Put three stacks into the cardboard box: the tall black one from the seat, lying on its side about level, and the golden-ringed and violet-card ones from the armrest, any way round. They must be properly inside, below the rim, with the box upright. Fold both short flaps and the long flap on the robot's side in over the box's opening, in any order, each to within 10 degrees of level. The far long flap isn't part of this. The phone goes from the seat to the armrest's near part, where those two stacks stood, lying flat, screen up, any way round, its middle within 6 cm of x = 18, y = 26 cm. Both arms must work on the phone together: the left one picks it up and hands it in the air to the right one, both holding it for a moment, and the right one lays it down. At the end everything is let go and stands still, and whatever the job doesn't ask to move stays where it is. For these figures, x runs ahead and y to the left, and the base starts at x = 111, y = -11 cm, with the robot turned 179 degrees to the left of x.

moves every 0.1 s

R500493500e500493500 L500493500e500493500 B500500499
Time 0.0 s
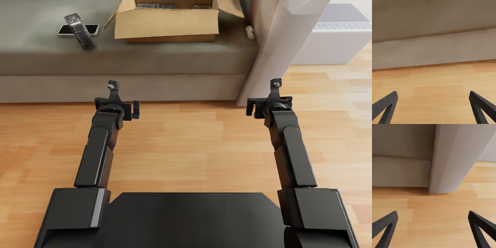C560 R577628352510551585599488496099e581607234 L442631352493553585599513500099e435607234

R502486500e501485501 L501485500e500486500
R502480500e501479501 L501478500e500479500
R502474500e501473501 L501473500e500474500
R502470500e501469501 L501468500e500470500
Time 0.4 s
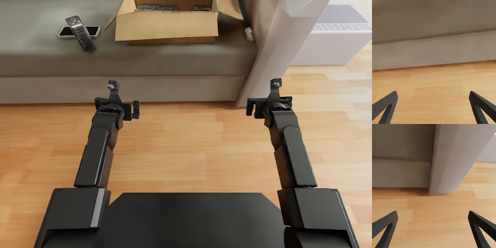C560 R577628352510552585599488496099e581607234 L442630352493553584599513500099e435607234

R502466500e501465501 L501464500e500466500
R501461501e501462501 L501462500e500462500
R501457502e500458501 L501457501e500458500
R502457502e500454500 L500457501e501454500
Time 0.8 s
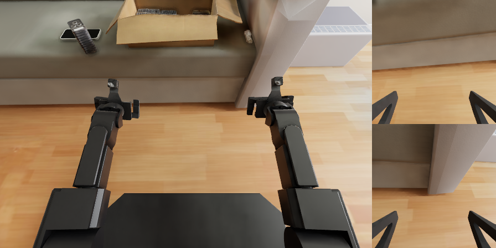C560 R574626352511553584599488495099e577607234 L438628352492554584599514500099e431607235

R502457502e500450500 L500456501e502450499
R501457502e499446500 L500456502e503447499
R500456503e497443500 L500456502e503443499
R500455503e496439499 L500456502e504439499
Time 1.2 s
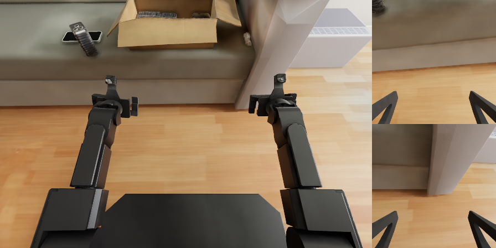C560 R576622352511553584599488495099e581606235 L439624351492554584599514501099e432606234

R500454504e495435499 L500455502e505435499
R501461504e494438499 L500462503e507439498
R500468504e493442498 L500469503e509442498
R501467503e493438498 L500469501e509439497
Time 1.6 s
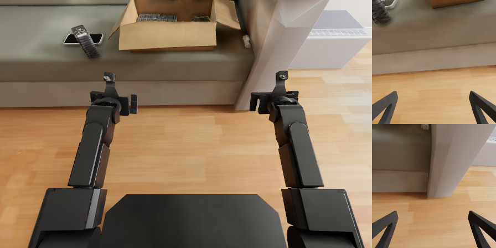C560 R575621352511552585599488494099e579608235 L438623353493553584599514500099e429608236

R501472502e493441498 L500471501e509442497
R501467502e493437498 L500467501e509438497
R501470502e493440498 L499471501e509441497
R500465503e493436498 L500467501e509437497
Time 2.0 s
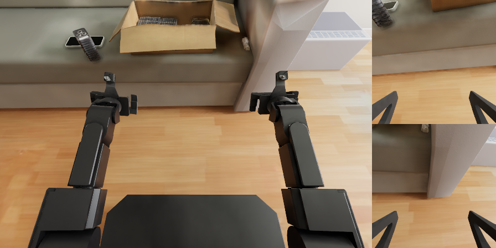C560 R581623352510553584599488495099e586610235 L444626352492554584599514501099e436610235

R501469502e493439498 L499470501e509440497
R500471503e493442498 L500473501e509443497
R501467503e493438498 L499469501e509439497
R501472502e493441498 L500471500e509442497
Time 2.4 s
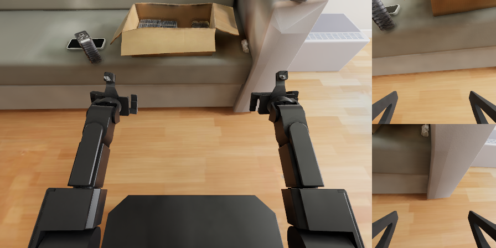C559 R574619347511552585599488495099e579605230 L438621347492553584599514500099e429605230

R501467503e492437498 L500467501e509438497
R501470502e492440498 L500471501e509441497
R501466503e493436498 L500467501e509437497
R501469502e492439498 L500470501e509440497
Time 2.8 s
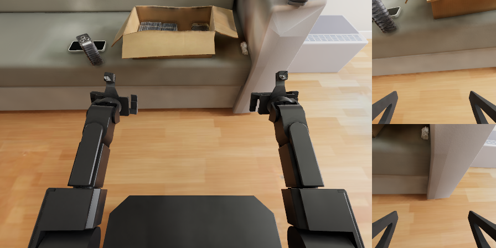C559 R573616352510553584599488496099e579603235 L437618351492554584599514501099e429602234

R500471503e492442498 L500473501e509443497
R501467502e492438498 L500469501e509439497
R502471502e492441498 L500472500e509442497
R501467502e492437498 L500468501e509438497
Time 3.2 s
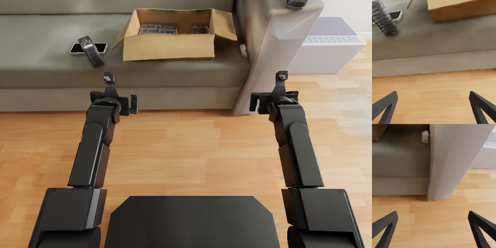C560 R573618352511552584599488495099e579605235 L437620352492553584599514500099e429605235

R501470502e492440498 L500471501e509441497
R501465503e492436498 L500467501e509437497
R501469502e492439498 L500470501e509440497
R501471503e492442498 L500473501e509443497
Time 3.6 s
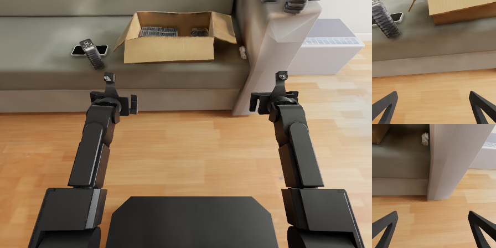C560 R573620351510552585599488495099e578607234 L437622350492553584599514500099e428606233

R501468503e492438498 L500469501e509439497
R502472502e492441498 L500471500e509442497
R501467502e492437498 L500467501e509438497
R502470502e492440498 L500471501e509441497
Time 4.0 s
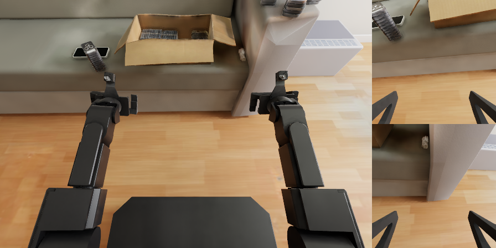C560 R574620350511553584599488495099e579607233 L438622349492554584599514500099e429606233

R501465503e492436498 L500467501e509437497
R501469502e492439498 L500470501e509440497
R501471503e492442498 L500473501e509443497
R501468503e492438498 L500469501e509439497
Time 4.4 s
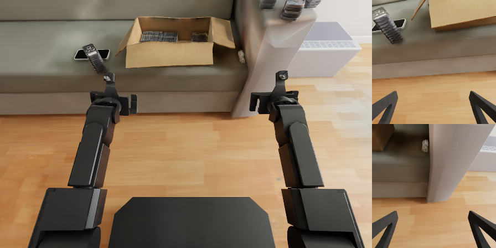C560 R578622351510552585599488495099e584609234 L442625350492553584599514501099e434609233

R502472502e492441498 L500471500e509442497
R502467502e492437498 L500468501e509438497
R502471502e492440498 L500471501e509441497
R501466503e492436498 L500467501e509437497
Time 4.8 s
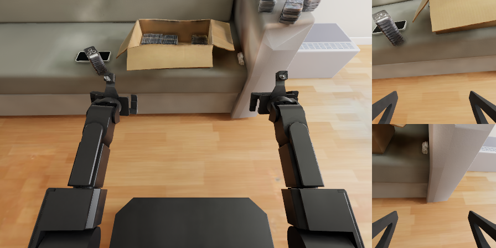C559 R575618354511553584599488495099e580605237 L439621354492554584599514500099e430605237

R501469502e492439498 L500470501e509440497
R501472503e492442498 L500473501e509443497
R502468503e492439498 L500469501e509439497
R502472502e492441498 L500472500e509442497
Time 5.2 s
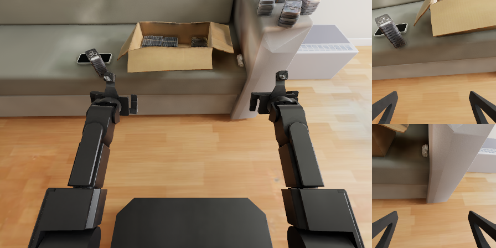C560 R572622354511552585599488495099e578609237 L436624354493553584599514500099e428608237

R501475502e492444498 L500475501e509445497
R501478502e492447498 L500478501e509448497
R501480501e493450498 L500481500e509451497
R502484500e494453498 L500483499e508454497
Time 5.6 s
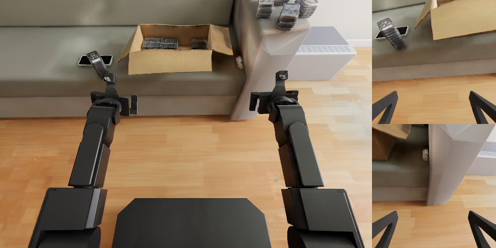C560 R576621353510550586599488495099e582609235 L440625352493552585599514500099e432608235

R502486500e494456498 L499483499e507457497
R502486500e494459499 L499484499e507459497
R501487500e494462499 L499484499e507462497
R502487499e495465499 L500484498e507465497
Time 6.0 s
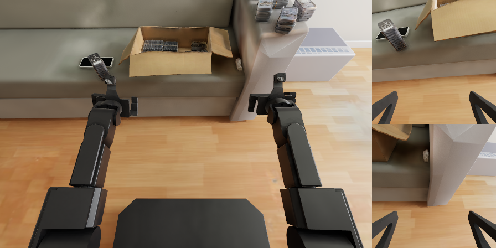C560 R573624350509550586599488496099e578609232 L436628350493552585599514500099e429609232

R503488499e496467499 L502484498e507468498
R503487499e496470499 L502484498e507471498
R502488498e497473499 L502485498e506474498
R502488498e498476499 L501485498e505477498
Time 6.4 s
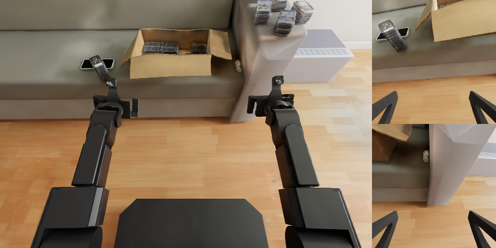C560 R576627351510550586599488496099e580609233 L440630351493552585599514500099e432609233

R502488498e499479499 L501486498e504479498
R502489498e499482499 L501486498e503482498
R502492498e499485499 L501488498e503485498
R502494498e499488499 L502490498e503488498
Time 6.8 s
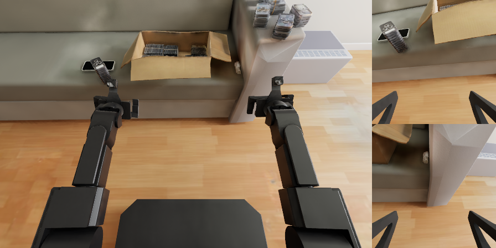C560 R579624357510550586599488496099e584606239 L443628357493552585599514500099e436606239

R502497498e499491499 L502493498e503491498
R502500498 L502496498
R502502498 L502499498
R502503499 L502501498
R502503499 L502501498
R502503498 L502500498
R502503498 L502500498
R502503499 L502501498
R502503499 L502501498
R502503498 L502501498
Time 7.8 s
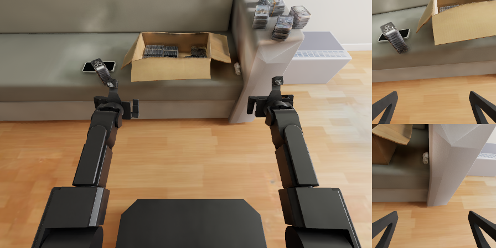C560 R579625357510550586599488496099e584607239 L443629357493552585599514500099e436606239

R502503498 L501501498
R502503499
R502503498
R502503498
R502503499
R510493491496500500500 L498494491498504500500
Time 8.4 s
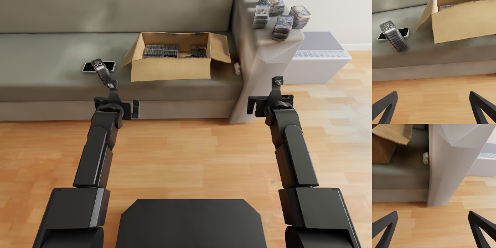C560 R579626356509553584599488496099e585606239 L444629356494554584599513499099e436606238

R518483483494500501500 L495490482495509501500
R524468482497500501500 L488485478496510503500
R521472489 L482485487499505504500
R518472490499499499500 L487485488498506503500
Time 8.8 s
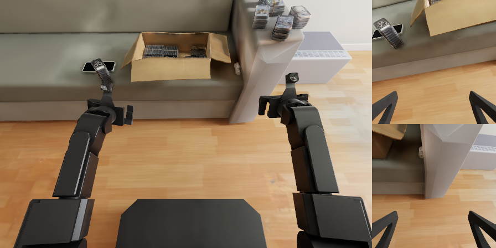C560 R585619350508560580599490498099e590605235 L443626348504559580598513486099e429604232

R518475483495498501500 L493486482495509501500
R527467482497499500500 L484483479496509504500
R522474488 L485486487498506504500
R517475489499500499500 L489487487498507503500
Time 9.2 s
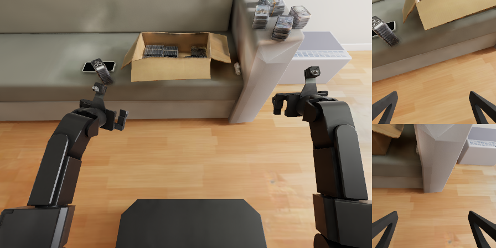C560 R592611344505565576600492500099e597603233 L441623341512565575596512474099e421601228

R517476483494499501500 L493487482496510501500
R523468482496499499500 L484485478495509504500
R521473489 L486488487498505504500
R516476488498500500500 L490487487498507503500
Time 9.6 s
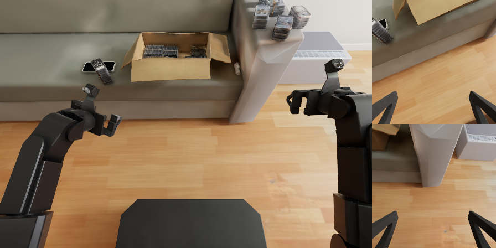C560 R598603338504571571600493502099e603600232 L439619334520570569592510462099e412596225

R517477482494499502500 L493488481495510502500
R524467483497499499500 L484485479496509505500
R520474489 L488488487498506503500
R516476489498499499500e530479494 L491489486497507503500
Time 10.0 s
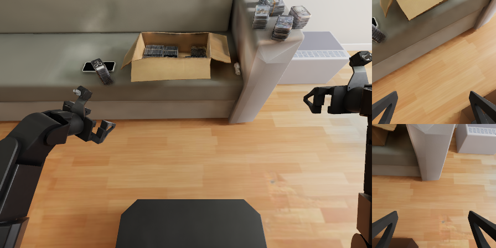C560 R605595332500575566600497503099e611595230 L437616327527574562587509451099e405590222

R516476483494498501500e539471492 L492488481495509502500
R527469481495499496500 L485485479495510504500
R514478488498499498500 L489489487497507503500
R512480488498499500500e529471490 L489490487497506504500
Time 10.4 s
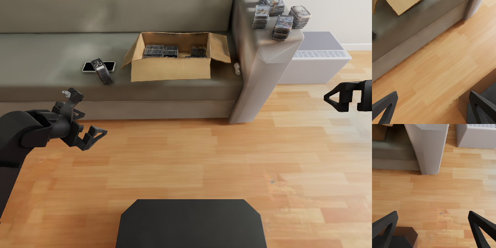C560 R611587327498579561600499505099e622586228 L434612319533578553580506441099e397583220

R515477482495498501500e539459487 L492489481495509502500
R526471480494498495500 L487487479495510504500
R514478488497499498500 L488489487497506504500
R510484490498500500500e521469490 L492491489498506503500
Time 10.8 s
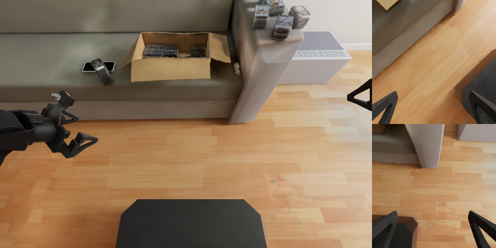C560 R617579321496583555600500506099e633574225 L432609312537582544573504432099e390576218

R509485489497499500500e525461487 L496492488497506501500
R515483488496498495500 L491492490497505503500
R507486493 L493492492498505502500
R505491494499499501500e514472491 L494494493499504502500
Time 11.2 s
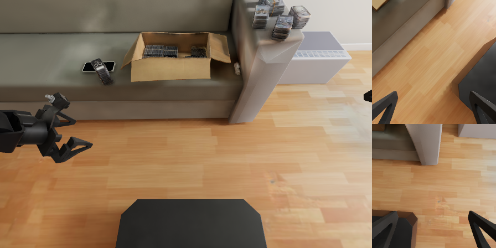C560 R621575317495585552600501508099e640564221 L431607308540583538568501427099e387571217

R504492494498499501500e517465491 L494495494499502502500
R509491493497499496500 L496495495499502502500
R503491496499499499500 L496494496499503502500
R502494495e510474494 L496494496499503502500
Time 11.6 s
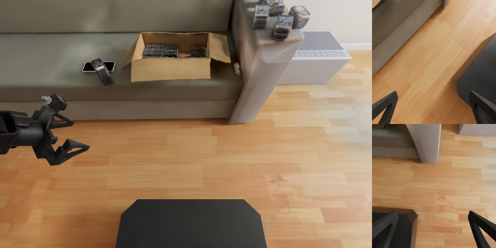C560 R623573316495586550600501508099e644555219 L430606306540584536566501425099e385569217

R502493495499499500500e512466493 L495496495499503502500
R505493495497499497500 L496496496
R500493500 L496496499
R498496500e502492499 L497496501
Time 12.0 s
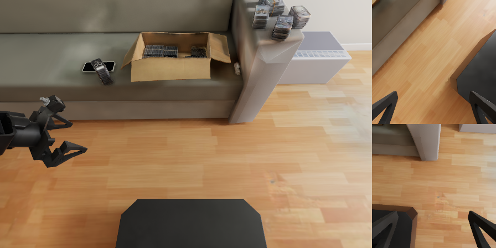C560 R624572314496587548600500508099e647548217 L430605305540585535565500424099e385568216

R498496500e502493499 L498497501
R499497499 L498497501
R499496500 L498497501
R499496500 L498497501
R499496500 L498497501
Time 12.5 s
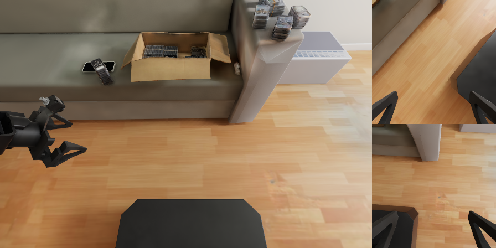C560 R624572314496587548600501508099e647547217 L429605305540585535565501424099e384567216

R499496500 L498497500
R499496500 L499498500
R499496500
R499498500
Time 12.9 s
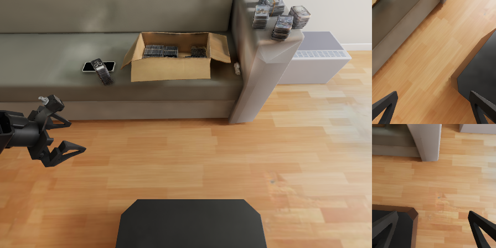C560 R624571314496587549600500508099e647547217 L429605305540585535565501424099e384567217

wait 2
B505502499
B509503499
B514505499
B517507498
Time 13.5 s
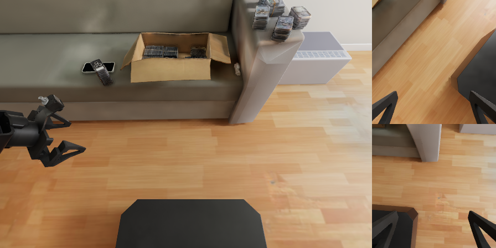C560 R624571315496587549600500508099e647546217 L429605306540585534565501424099e384567217

B518508498
B519508498
B519508498
B519508498
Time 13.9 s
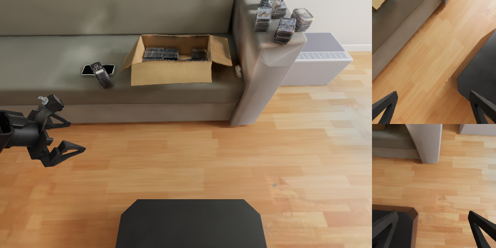C560 R618571310496587549600500508099e641547212 L422605301540585535565501424099e377567212

B519508498
B518508498
B518508498
B518508498
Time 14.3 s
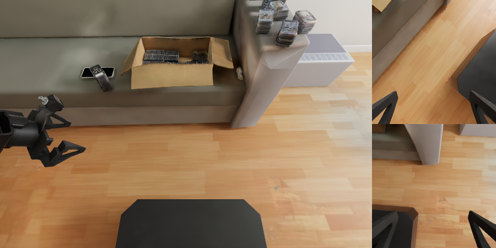C559 R620567309496587549600500508099e643543211 L425601300540585534565501424099e380563211

B518508498
B519508498
B519508498
B519508498
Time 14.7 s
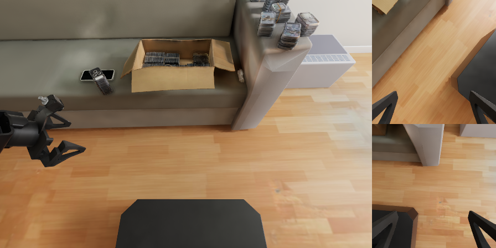C560 R618570309496587549600500508099e641546212 L423604300540585535565501424099e378566212

B519508498
B519508498
B518508498
B518508498
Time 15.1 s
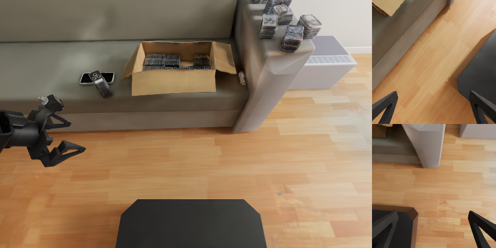C559 R620569309496587549600500508099e643545212 L425603300540585535565501424099e380565212

B518508498
B519508498
B519509497
B519509498
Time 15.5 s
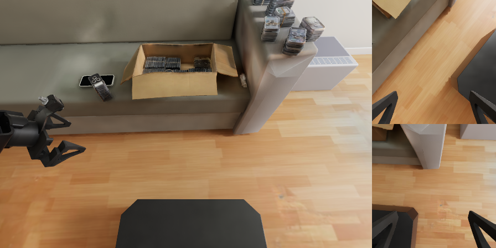C559 R619570310496587549600500508099e641546212 L423604302540585534564501423099e378566214

B519509498
B519508498
B518508498
B518508498
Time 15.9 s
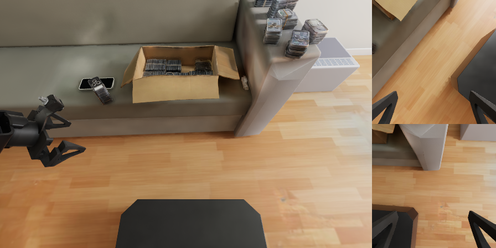C559 R622572310496587549600500508099e645547212 L427606301540585534564501423099e382567213

B518508498
B519508498
B519508498
B519508498
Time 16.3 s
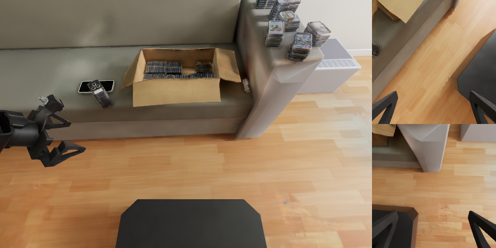C560 R620572311496587549600500508099e643548213 L425606302540585534564501424099e380568213

B519508498
B518508498
B518508498
B518508498
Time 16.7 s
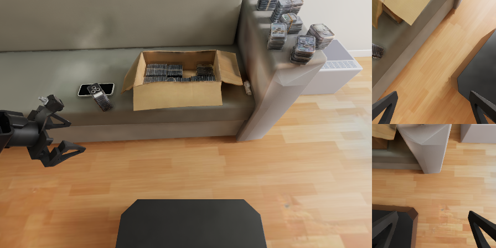C559 R620572314496587549600500508099e643547217 L425606305540585534564501424099e380567217

B519508498
B519508498
B519508498
B519508498
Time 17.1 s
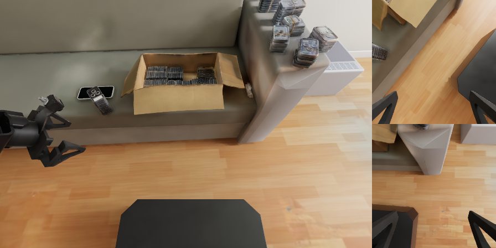C560 R617573310495587549600500510099e641548213 L422607298539585535566501425099e378569209

B518508497
B518508498
B518508498
B518508498
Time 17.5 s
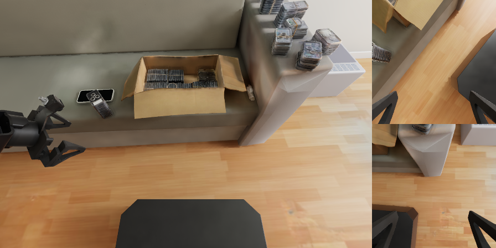C559 R620571313496587549600500508099e642546215 L425604305540585534564501423099e379566216

B519508498
B519509498
B519509498
B519509498
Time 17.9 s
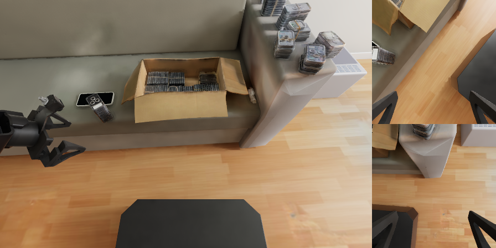C559 R619572311496587549600500508099e643547214 L424606302540585535565501424099e379568214

B519508498
B518508498
B518508498
B518508498
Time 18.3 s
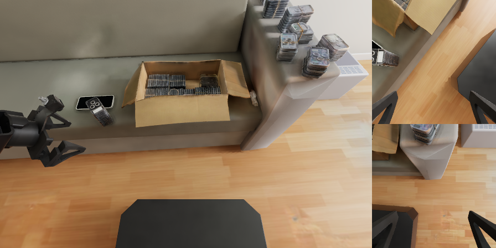C559 R621571312496587549600500508099e644546215 L426604303540585534565501424099e381566215

B518508498
B519508498
B519508498
B519508498
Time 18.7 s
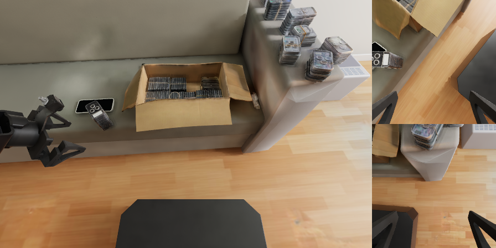C559 R619572310496587549600500508099e642548213 L424606301540585535565501424099e379568212

B519508498
B518508498
B518508498
B518508498
